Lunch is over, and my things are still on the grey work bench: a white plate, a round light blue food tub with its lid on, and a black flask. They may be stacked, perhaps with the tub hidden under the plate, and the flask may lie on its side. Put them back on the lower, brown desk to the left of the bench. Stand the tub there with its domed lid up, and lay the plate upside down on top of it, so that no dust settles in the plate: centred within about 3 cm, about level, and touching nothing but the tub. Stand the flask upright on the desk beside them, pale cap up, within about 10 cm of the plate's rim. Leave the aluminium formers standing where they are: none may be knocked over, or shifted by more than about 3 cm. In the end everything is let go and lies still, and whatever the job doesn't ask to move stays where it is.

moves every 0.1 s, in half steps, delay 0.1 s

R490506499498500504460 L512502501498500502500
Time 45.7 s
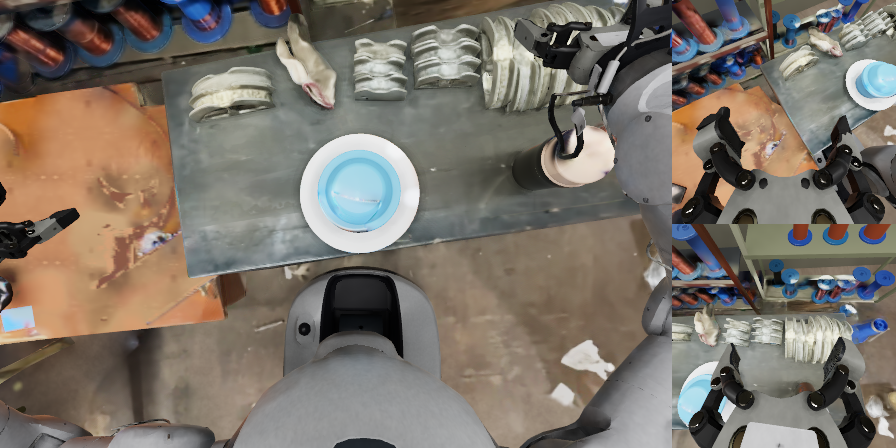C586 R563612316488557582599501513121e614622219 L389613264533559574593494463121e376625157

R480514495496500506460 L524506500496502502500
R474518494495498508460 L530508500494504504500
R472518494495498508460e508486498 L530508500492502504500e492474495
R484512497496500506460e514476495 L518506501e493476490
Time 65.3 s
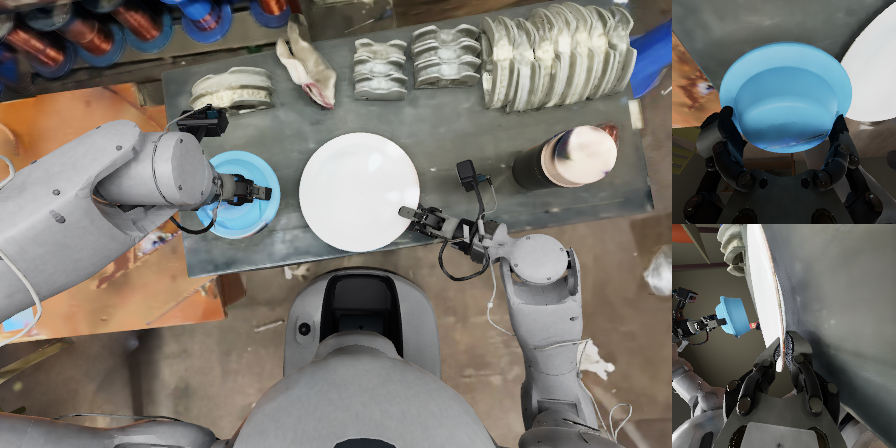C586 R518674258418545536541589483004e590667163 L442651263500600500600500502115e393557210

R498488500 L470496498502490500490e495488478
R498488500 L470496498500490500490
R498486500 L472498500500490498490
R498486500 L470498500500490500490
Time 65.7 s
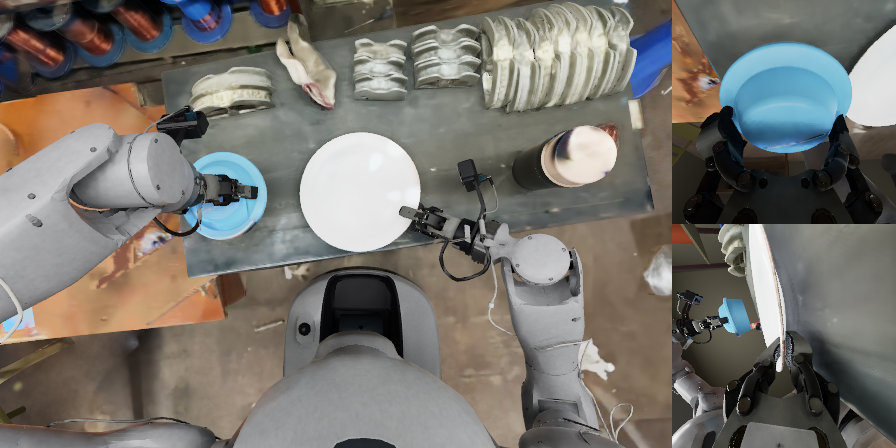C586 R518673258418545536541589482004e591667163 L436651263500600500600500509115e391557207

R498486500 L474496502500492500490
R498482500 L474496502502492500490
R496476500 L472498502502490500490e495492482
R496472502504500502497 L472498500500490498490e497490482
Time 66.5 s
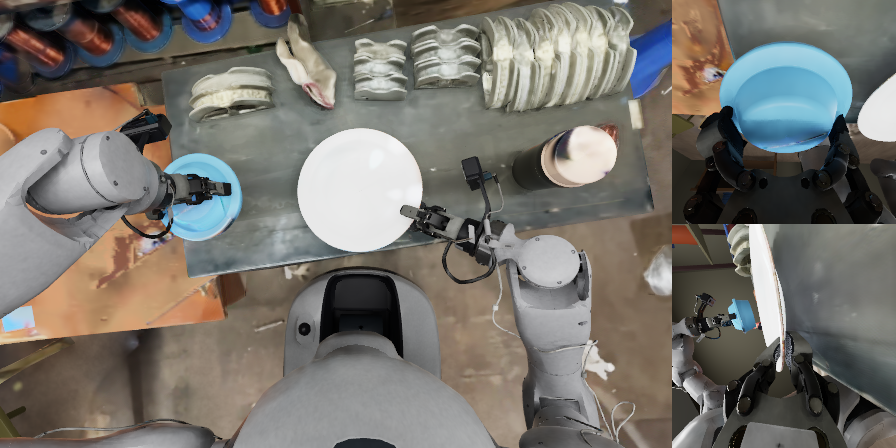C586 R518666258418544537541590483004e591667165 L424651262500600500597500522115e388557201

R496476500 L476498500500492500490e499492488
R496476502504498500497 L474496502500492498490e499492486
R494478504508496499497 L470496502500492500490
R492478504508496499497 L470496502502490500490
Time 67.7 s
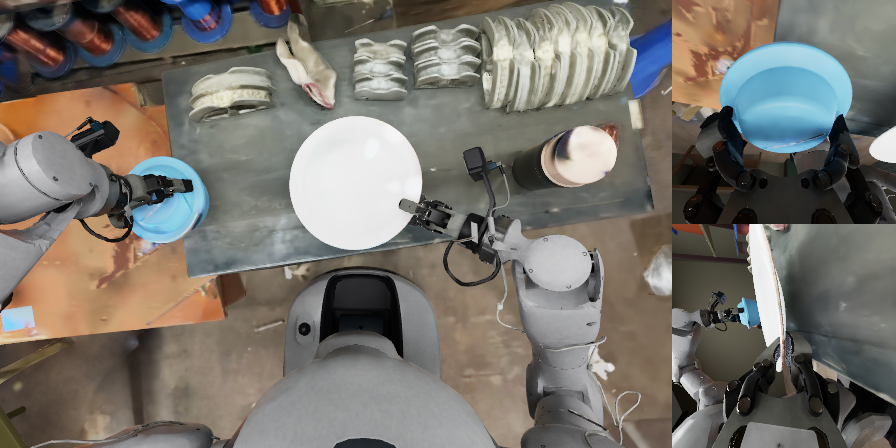C586 R516657261418542538544590494004e592667172 L408652261500600500592500540115e385557193

R490484507512496497497 L470498502502490500490
R490482507510496499497 L472496500502490500490e501494490
R490482507510496499497 L470496500500490500490e503492492
R493484508512496497497 L468496502500492500490
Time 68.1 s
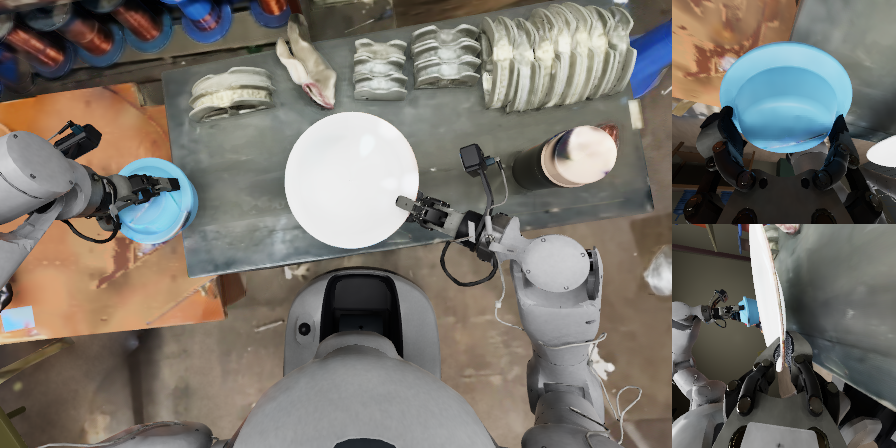C586 R515654262418541539545589502004e593667174 L402652261500600500589500546115e384557192

R493486508510496497497 L474498502502492500490
R493486508510496499497 L474498502502492500490
R492486506510496499497 L472498502500490500490
R492486506510498497497 L470498500500490500490
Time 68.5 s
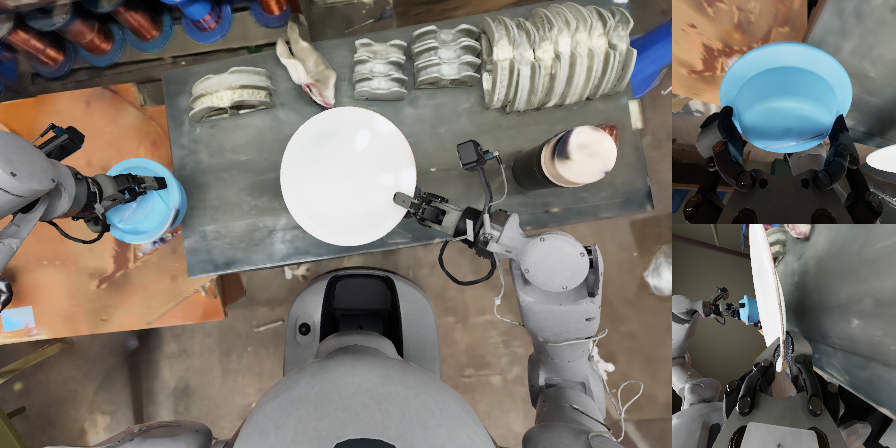C586 R513652263417540539547588509004e593666177 L396652261500600500585500552115e383557190

R493484508512498497497 L472498500500490500490
R491482509512496499497 L470498500502490498490e504494496
R490482507510496499497 L470496500502490498490e504492496
R493484508510496497497 L468496500500490502490
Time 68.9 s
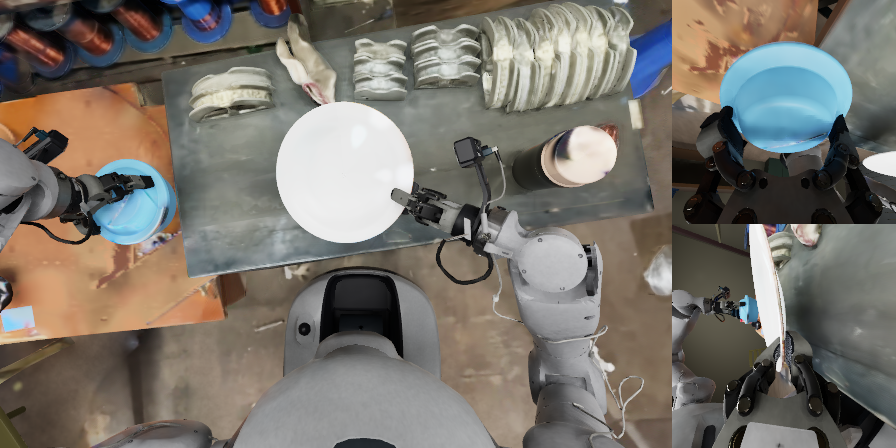C586 R512650265417539541548586515004e593666179 L391652260501600500582499557115e383557189

R493486508510496497497 L474496502500492500490
R492486506510496499497 L474498500500492500490
R492486506510496499497 L472500502502492500490
R493486508512496497497 L472502502502492500490
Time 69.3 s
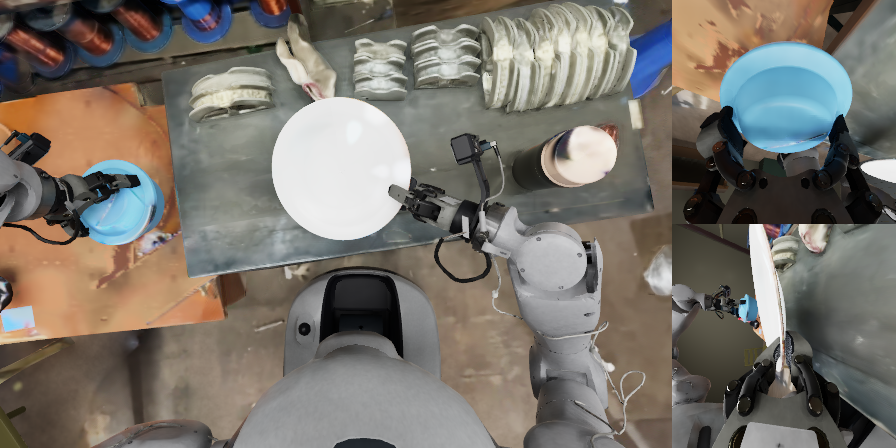C586 R511647266417537541549584523004e594666182 L384652260500600500578500563115e383557189

R493484508512496497497 L470502500500492500490
R491484509510498499497 L470502500500492500490
R491484509512498499497 L470502500500492498490
R491484509512496499497 L472504500500492498490
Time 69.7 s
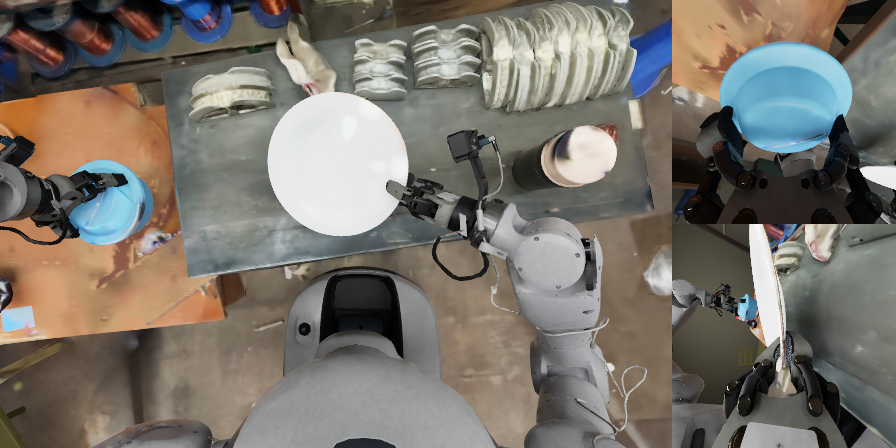C586 R510645268417536542550582529004e594665184 L379652260500600500575500567115e382558188

R492486506508496499497 L476502500502494500490
R494486506508498499497 L478506499500496500490
R492484506510496497497 L476510502500496500490
R491482509512496497497 L474512500
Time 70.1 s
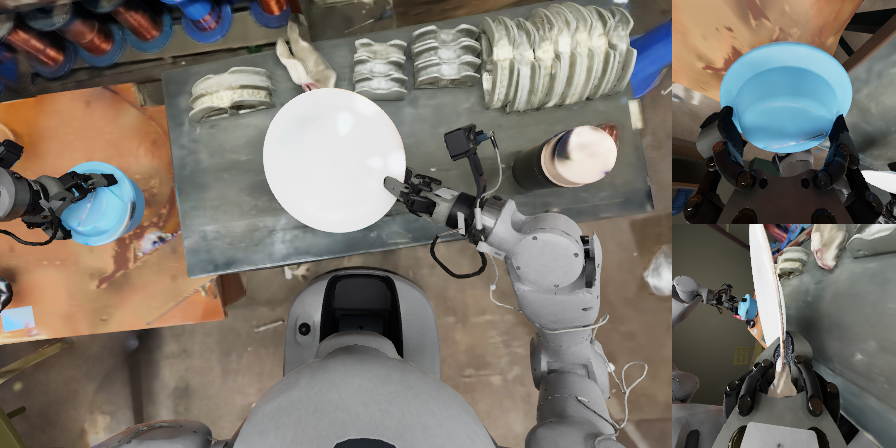C586 R508643269416534542550579536004e594665187 L373654260500600500572500570115e381559188

R491482509512496497497 L474512500502496500490
R490484507512496499497 L474514500
R493484508512496499497 L474514500500496498490
R493484508510496499497 L474514500500496500490
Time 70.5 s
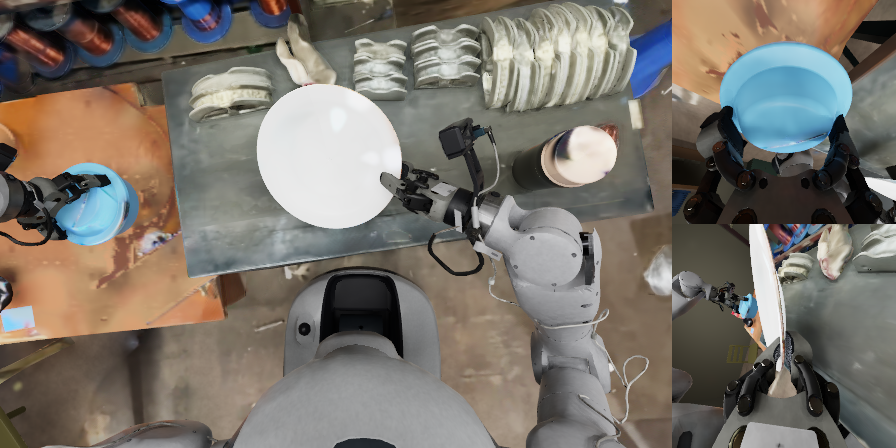C586 R507640271416533542551575542004e594664189 L369656260500600501570500571115e380561189

R494486506508498499497 L482510499
R492486506508498499497 L484512499
R490486507510496499497 L480516499
R493484508512496497497 L476520500
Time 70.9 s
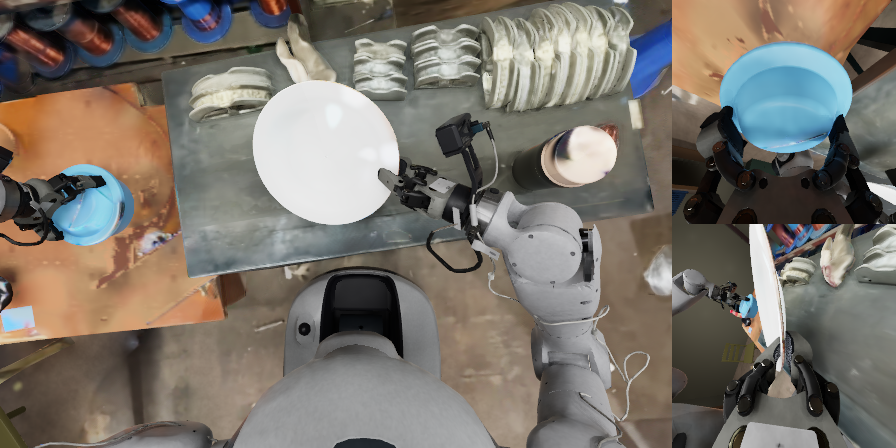C586 R506638272415532542551572548004e594664191 L365659259500600501569500572115e379563189

R493482508510498497497 L476520500
R491482509510496499497 L478518501500498498490
R490484507512496499497 L480516501
R493484508512498499497 L480518501
